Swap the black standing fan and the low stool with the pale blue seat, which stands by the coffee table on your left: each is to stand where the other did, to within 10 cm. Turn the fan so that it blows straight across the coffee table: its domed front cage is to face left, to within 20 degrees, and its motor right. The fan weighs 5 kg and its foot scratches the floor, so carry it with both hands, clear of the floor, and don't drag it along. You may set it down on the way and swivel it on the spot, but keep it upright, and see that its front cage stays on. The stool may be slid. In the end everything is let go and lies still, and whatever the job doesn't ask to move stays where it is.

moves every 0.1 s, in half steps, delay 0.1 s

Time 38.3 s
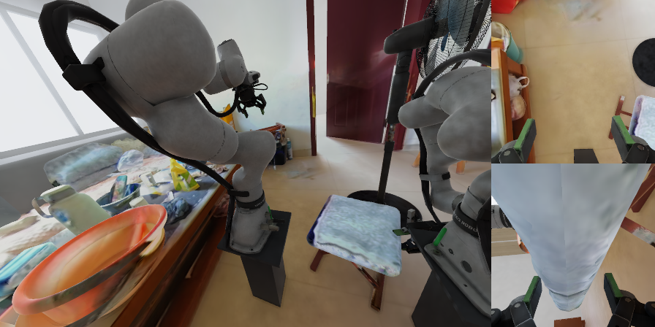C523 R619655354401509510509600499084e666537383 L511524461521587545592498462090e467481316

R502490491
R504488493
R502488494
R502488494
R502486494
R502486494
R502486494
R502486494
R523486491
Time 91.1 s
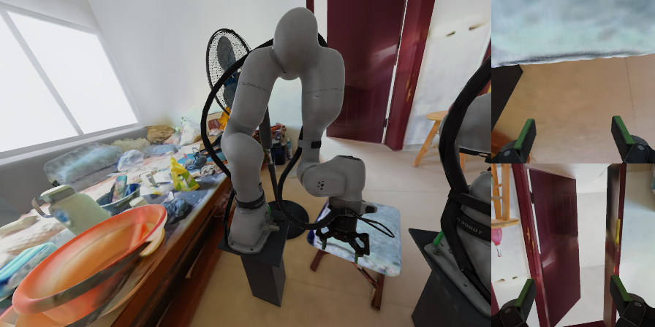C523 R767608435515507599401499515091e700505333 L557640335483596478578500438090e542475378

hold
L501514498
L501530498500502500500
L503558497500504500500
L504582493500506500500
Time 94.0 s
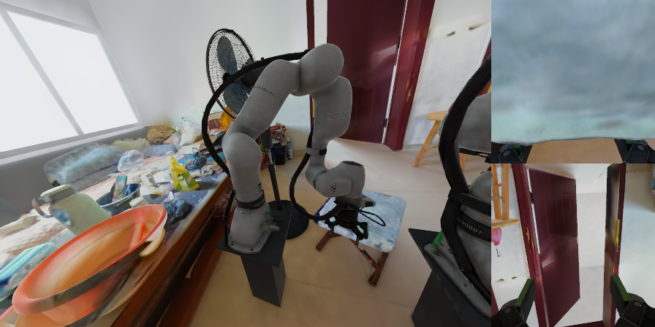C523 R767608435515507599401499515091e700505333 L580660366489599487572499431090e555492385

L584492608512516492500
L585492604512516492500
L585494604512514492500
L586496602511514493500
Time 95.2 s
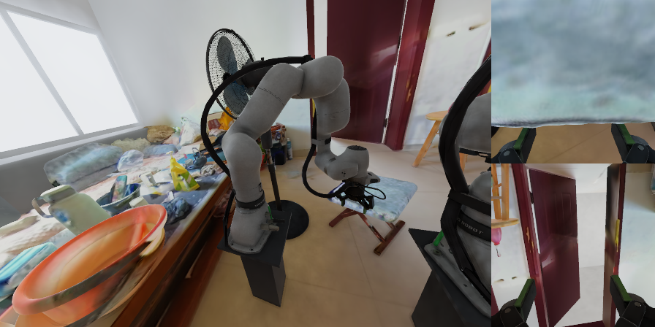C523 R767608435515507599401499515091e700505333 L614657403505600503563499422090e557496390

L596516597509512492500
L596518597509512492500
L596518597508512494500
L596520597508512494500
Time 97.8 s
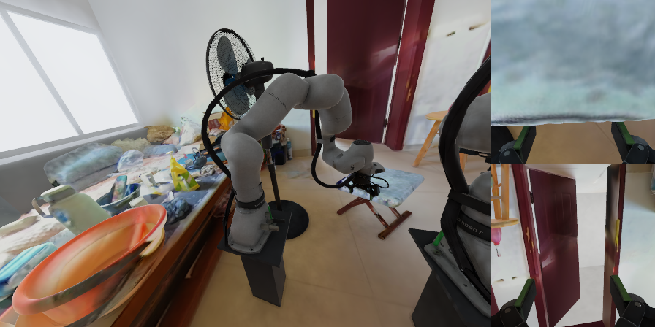C523 R767608435515507599401499515091e700505333 L637657425515598510557500418090e560507396

L560516562500508503500
L565516563500510503500
L566518564500510503500
L561518560499510502500
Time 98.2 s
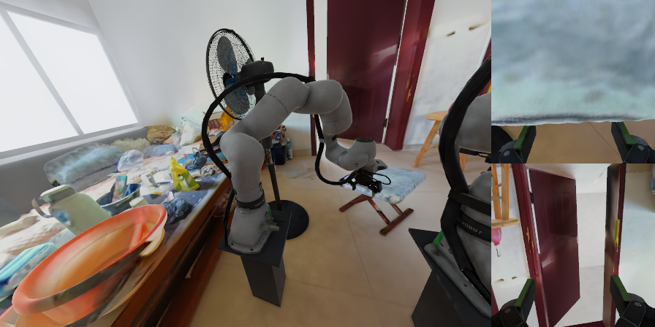C523 R767608435515507599401499515091e700505333 L645657430514598510555500417090e561511399

L557520557499508502500
L543520548499506502500
L533518539500506503500
L521518531500506503500
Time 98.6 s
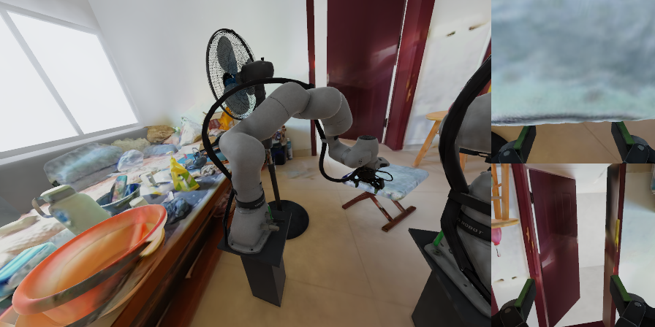C523 R767608435515507599401499515091e700505333 L652657436515598509554500416090e562516402

L513516524499506504500
L506516521499504504500
L504514520
L502514520
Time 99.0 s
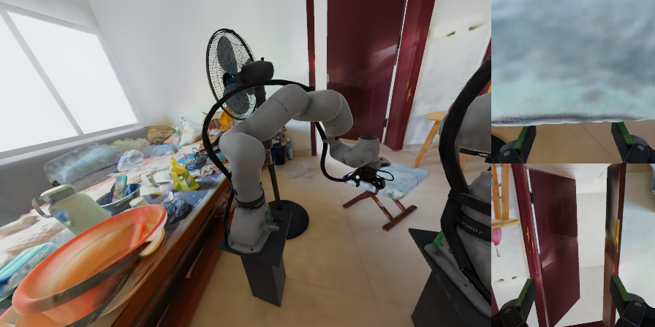C523 R767608435515507599401499515091e700505333 L654658437515598510553500415090e562518402

L502514520
L500514518
L500514518
L500514518
L500514518
L500514518
L500512518
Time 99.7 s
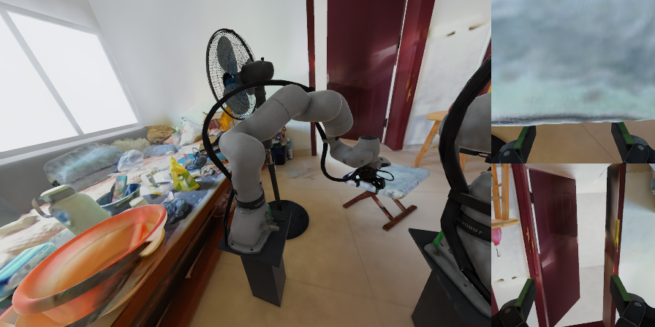C523 R767608435515507599401499515091e700505333 L654658437515598509553500415090e562519402

L501510517
L501506514
L501500511
L502496507
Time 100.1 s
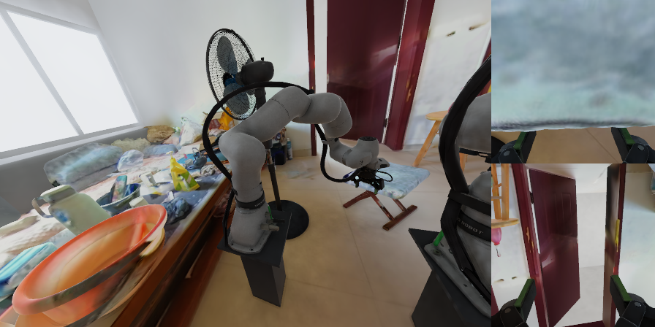C523 R767608435515507599401499515091e700505333 L654660438514599509553500415090e562521403

L502494507
L502494507
L502494507
L502494507
L502494507
L502494507
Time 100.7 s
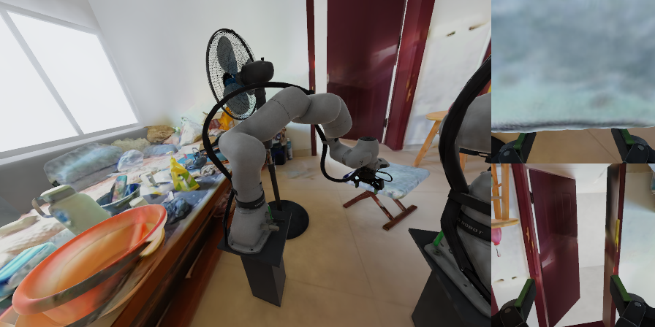C523 R767608435515507599401499515091e700505333 L654660438514599509553500415090e562521404

L503494505
L503496503
L500498500
hold
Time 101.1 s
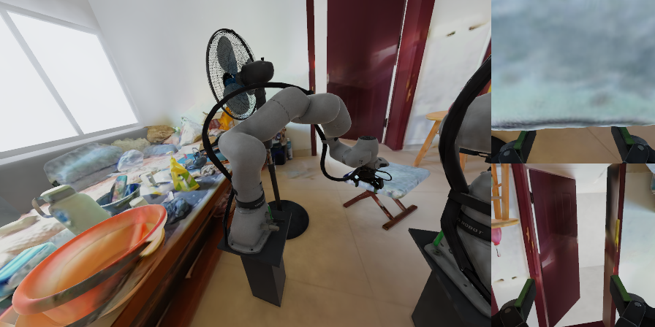C523 R767608435515507599401499515091e700505333 L654659439514599509552500415090e562521404

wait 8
L483492486
L467486477
L439438461
L414390447
L403340444
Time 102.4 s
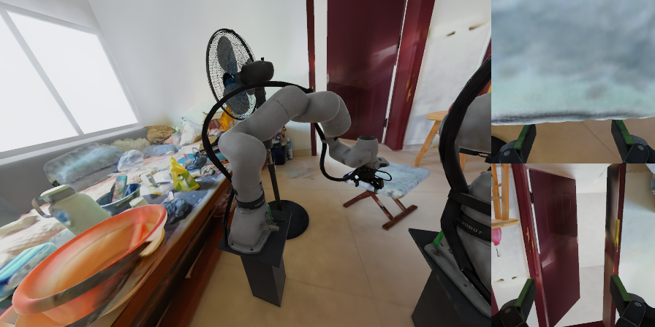C523 R767608435515507599401499515091e700505333 L653657438515599509551500414090e561517404

L398304444
L404308452
L406328456499494504500
L415378464498494506500
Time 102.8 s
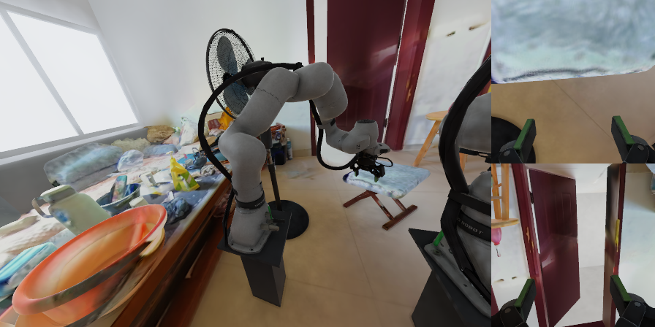C523 R767608435515507599401499515091e700505333 L647633433517598509549500413090e553496400

L427418469498494506500
L441460476496492507500
L452486483495492506500
L462500486496492505500
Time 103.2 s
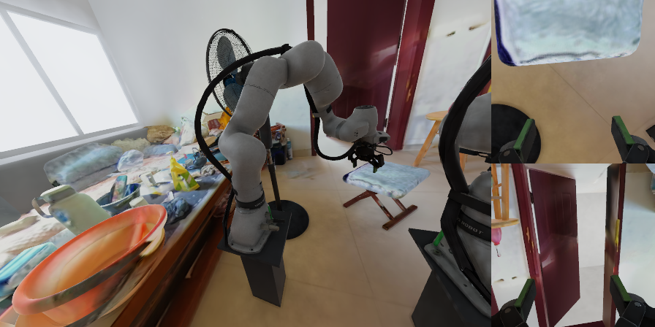C523 R767608435515507599401499515091e700505333 L642619430516598510549501413090e545483397

L468504488496492505500
L469502490497492503500
L474500491496492502500
L474498491496492502500
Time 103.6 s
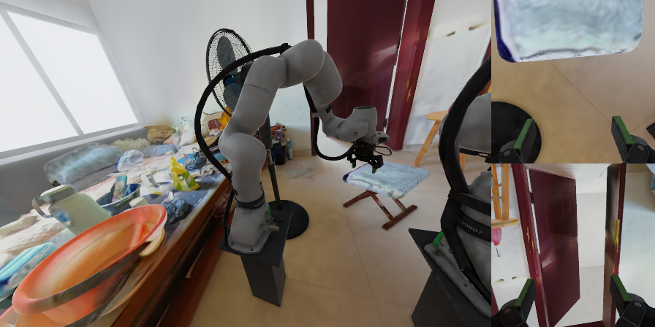C523 R767608435515507599401499515091e700505333 L640619430515598510549501413090e545483396

L475498492496492502500
L475498492496492502500
L475498492497492503500
L477498490497492503500
L477498490497492503500
L477498490497492503500
L477498490497492503500
L477498490497492503500
L477496490497492503500
L482494493499494502500
L488494495
L493496496
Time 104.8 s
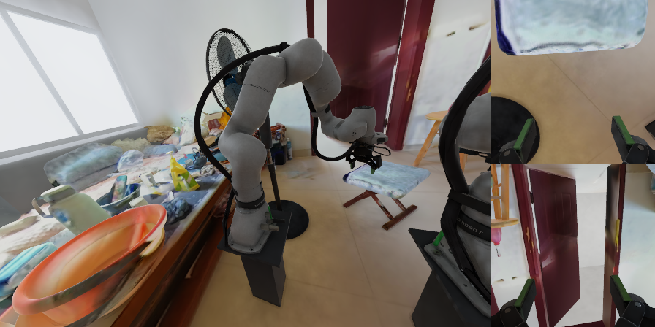C523 R767608435515507599401499515091e700505333 L638619429514599509551501414090e544482396

L496498499
hold
hold
hold
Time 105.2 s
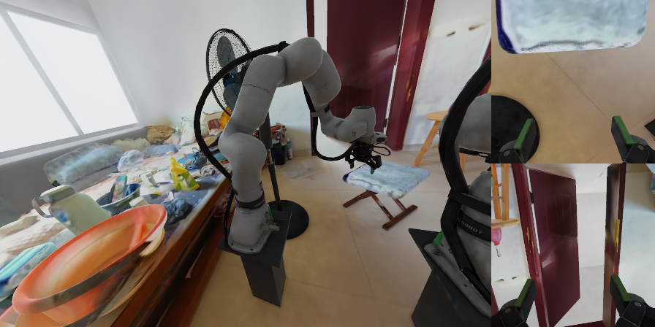C523 R767608435515507599401499515091e700505333 L637619429514599509551501414090e544481396

hold
hold
hold
hold
hold
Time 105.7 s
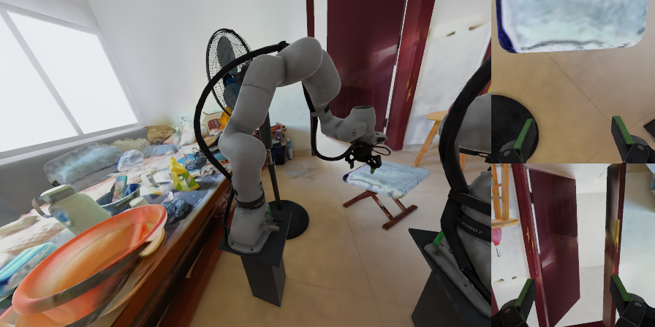C523 R767608435515507599401499515091e700505333 L637619429514599509552500415090e544481396

hold
hold
hold
hold
